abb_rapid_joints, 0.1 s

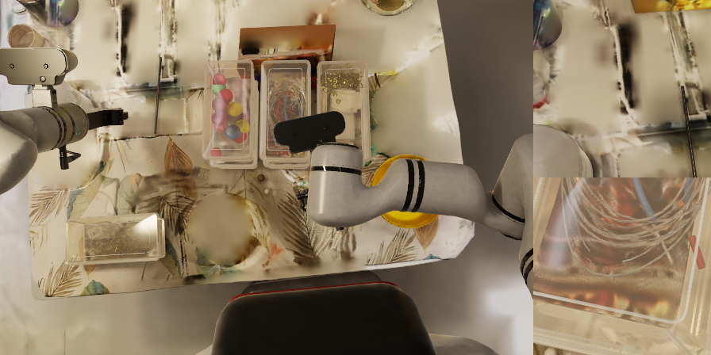R joints 53 114 -135 -90 -136 -93 251, 251 -51 12, 7 1 -100, 10 -99 0, 26. L joints -34 -68 121 92 117 65 148, 420 295 103, 37 -6 -93, -15 -99 0, 19. Camera 147 -17 866, 17 7 -98, -10 -99 -9
T_ROB_R: MoveAbsJ [53.1,114.1,-134.9,-90.0,-136.3,-92.9,251.4], vmax, fine, tool0;
T_ROB_R: g_MoveTo 25.7;
T_ROB_L: MoveAbsJ [-34.0,-67.9,120.6,92.1,117.4,65.0,148.4], vmax, fine, tool0;
T_ROB_L: g_MoveTo 19.2;

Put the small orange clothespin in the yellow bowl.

T_ROB_R: MoveAbsJ [53.4,114.2,-135.3,-89.3,-136.2,-92.2,251.4], vmax, fine, tool0;
T_ROB_R: g_MoveTo 13.1;
T_ROB_L: g_MoveTo 19.6;
